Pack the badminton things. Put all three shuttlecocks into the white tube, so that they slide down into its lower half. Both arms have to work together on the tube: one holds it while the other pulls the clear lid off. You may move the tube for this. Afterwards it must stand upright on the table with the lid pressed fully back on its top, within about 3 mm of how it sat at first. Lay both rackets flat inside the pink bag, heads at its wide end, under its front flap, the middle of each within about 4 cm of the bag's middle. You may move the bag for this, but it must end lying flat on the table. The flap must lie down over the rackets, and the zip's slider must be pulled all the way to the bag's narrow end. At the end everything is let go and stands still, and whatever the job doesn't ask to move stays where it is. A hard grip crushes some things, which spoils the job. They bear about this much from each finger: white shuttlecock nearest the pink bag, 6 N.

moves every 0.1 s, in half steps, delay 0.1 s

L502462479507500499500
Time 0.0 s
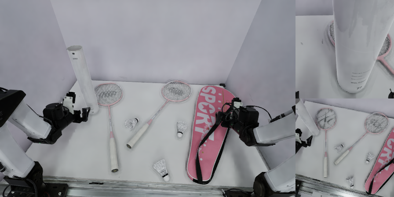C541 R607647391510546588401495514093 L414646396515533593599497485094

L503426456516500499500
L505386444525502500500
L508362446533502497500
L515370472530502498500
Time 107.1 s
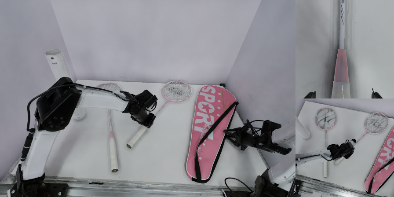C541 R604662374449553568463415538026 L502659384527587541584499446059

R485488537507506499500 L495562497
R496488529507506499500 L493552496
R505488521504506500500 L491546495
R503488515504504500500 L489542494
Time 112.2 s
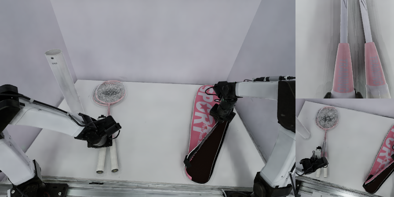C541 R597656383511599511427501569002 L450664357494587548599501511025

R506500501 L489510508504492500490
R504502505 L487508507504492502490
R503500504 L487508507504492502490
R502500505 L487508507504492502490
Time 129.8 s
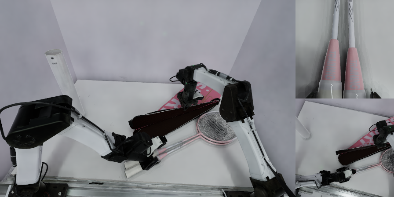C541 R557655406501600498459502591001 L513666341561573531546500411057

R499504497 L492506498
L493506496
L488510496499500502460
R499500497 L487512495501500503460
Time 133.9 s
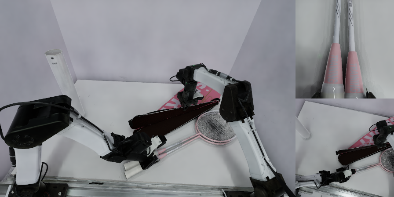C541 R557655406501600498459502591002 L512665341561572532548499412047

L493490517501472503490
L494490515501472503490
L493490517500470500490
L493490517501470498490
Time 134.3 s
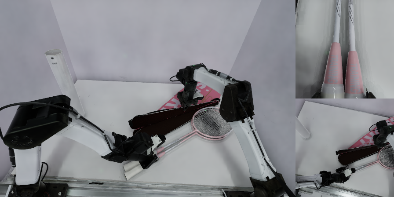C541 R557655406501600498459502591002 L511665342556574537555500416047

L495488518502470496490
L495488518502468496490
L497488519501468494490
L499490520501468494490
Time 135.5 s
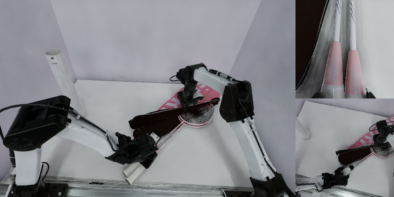C541 R557655406501600499458501591002 L507665344542577547574501433047

R500504496 L505488537510474490490
R502504496 L506488535510476490490
R502504496 L509488534510478490490
R502504496 L510488532508478489490
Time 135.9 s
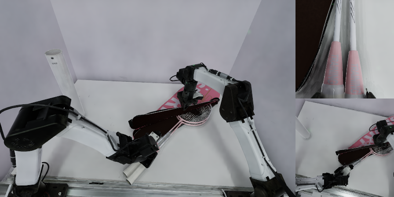C541 R557655406500600499458501591002 L507665344540577549576501435047

R502504496 L509488530508480489490
R502502496 L507490526507484490490
R502502496 L508490520507490490490
R504504497 L509490518506492492490
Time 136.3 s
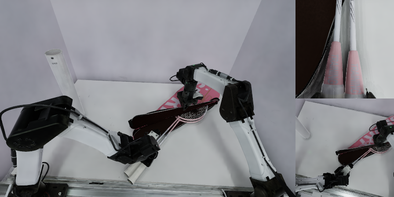C541 R557655406500600499458501591002 L507665346538577552579502439047

R502502496 L509490518506492492490
R504504497 L509490518506492492490
R504502497 L509490518506492492490
R504502497 L509490516506492492490
R504502497 L509490516506492492490
R504502497 L509490516506494492490
R504502497 L509490516506494492490
R502502496 L509490516506494492490
R502502496 L509490516506494492490
R504502497 L523490533506496492490
R504502497 L536490548506498492490
R504502497 L549490562504500493490
R502502496 L551490570503504495490
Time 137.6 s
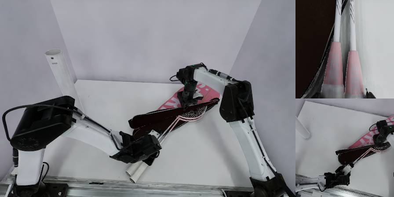C541 R557655406500600499459501591001 L509665348538576553581501441047

L500500500500500500490
L500500500
L472502472
L475500480
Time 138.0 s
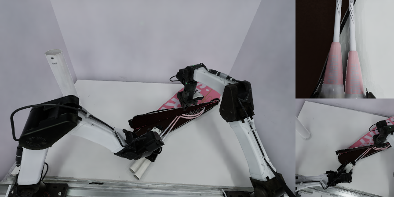C541 R557655406501600499459501591001 L511665351539575554582500442047

L480502478
L483502482
L484500483
L483502484
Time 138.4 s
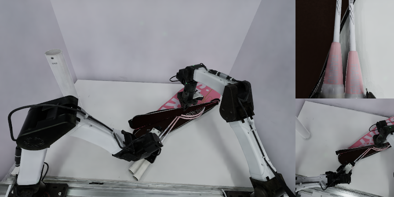C541 R557655406501600498459502591001 L510665350539574554582500442047

L483502484499502506514
L484502487499502506511
L489502492499502506510
R495498504 L513484498502504496500
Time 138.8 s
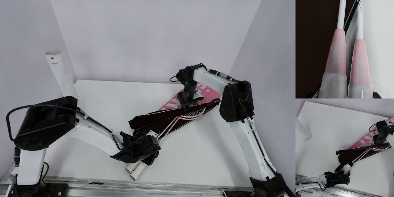C541 R558655405502600498459503591002 L505668348533577554583503444058

R495498504 L521482500501506494500
R495498504 L521482500501506494500
R495498504 L521482500504508493500
R495498504 L521480500506508489500
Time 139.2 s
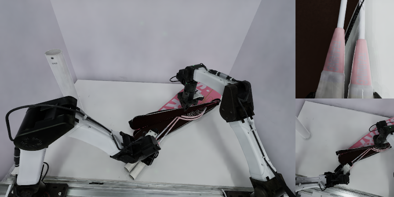C541 R558655405502600497459503591002 L505668348533577554583503444058

R495498504 L519482499507508490500
R495498504 L518482500509506487500
R495498504 L520482501507506486500
R495498504 L521482500507504488500
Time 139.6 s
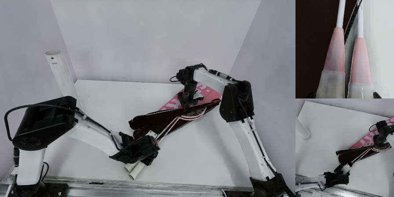C541 R558655405502600497459503591002 L505667348534576555582505442058

R495498504 L522482501506504489500
R497498505 L521482500504502488500
R495498504 L520482501504502488500
R495498504 L519484503504500488500
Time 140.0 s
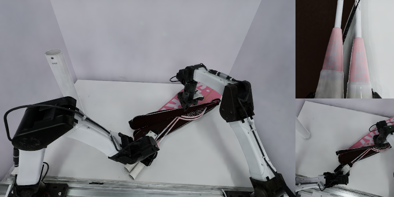C541 R558655405502600497459503591002 L505667348535576555581505441058

R495498504 L518484505503500490500
R497498505 L514484503502500492500
R498498504 L510488503501500494500
R498498504 L508490502
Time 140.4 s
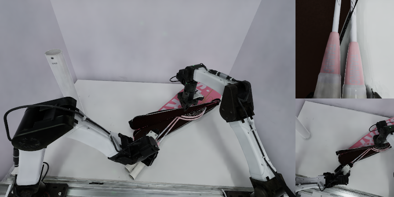C541 R558655405502600497459503591002 L506666348538574556581503441058

L505492503
L504494502
L502496501
hold
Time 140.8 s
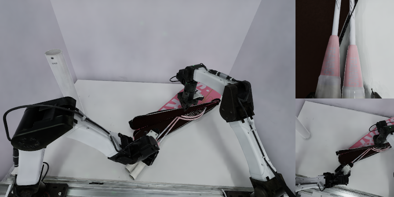C541 R558655405502600498459503591002 L507666348539573556581502441058

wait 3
L500500504501502498500
L499502506500504496500
L499502506500504496460
L496504503499504497460
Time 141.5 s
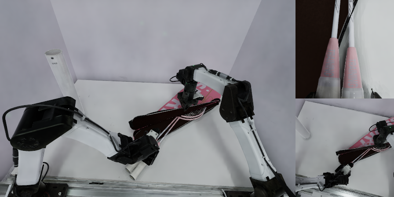C541 R558655405502600498459503591002 L508665348540572556580502440053

L499504502498502499460
L498504504498502499460
L498504504498502499460
L498504504
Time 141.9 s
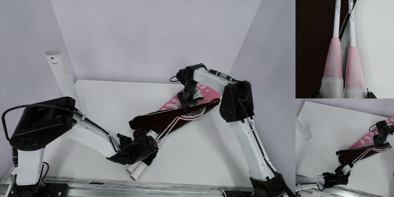C541 R558655405502600498459503591002 L508665348541572556580501440049

L499504502
L497504501
L497504501
L497504501
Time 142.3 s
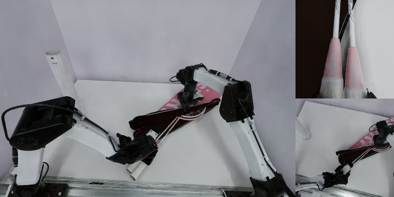C541 R558655405502600498459503591002 L508665349542572555579500439049

L497504501
L498504499
L498504499
L496504498
L496504498
L496504498
L498504499
L498504499
L498504499
L498504499
L507500508
L514498516
L524496524498500504490
L533494531
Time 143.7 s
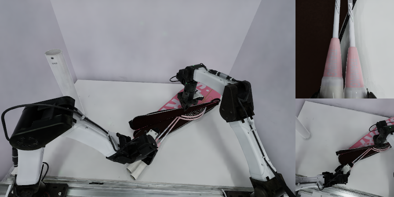C541 R558655405502600498459503591002 L508665349543572555579500439049

L541496538
L543498539
L543500543500504504490
L545500547
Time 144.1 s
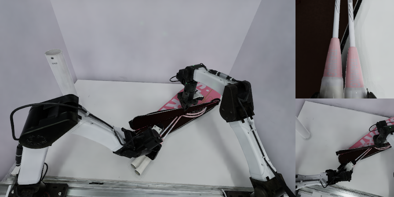C541 R558655405502600498459503591002 L513664354542573554580500440049

L546500549
L547502548
L545502547
L546502545
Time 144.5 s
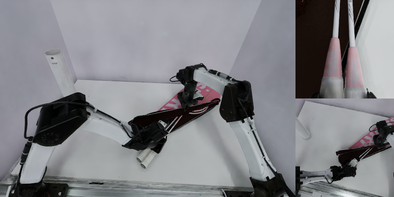C541 R558655406502600498459503591002 L519664362541573554579500439049

L545500547
L547500548
L545500547
L542500545
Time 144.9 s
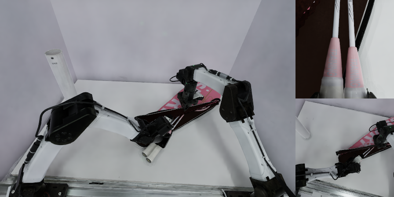C541 R558655406502600498459503591002 L524664367541574553579500439049

L531500532
L528500528502504501490
L525500525
L527500526
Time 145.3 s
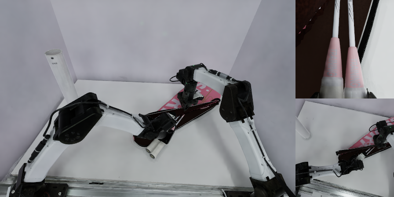C541 R558655406502600498459503591002 L529664372541574553579500439048

L523500521
L521500520
L519500519
L522500523
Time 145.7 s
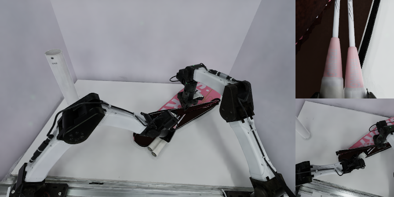C541 R558655406502600498459503591002 L530664374542574553579500438048

L522500523
L520500522
L516500517
L511500513
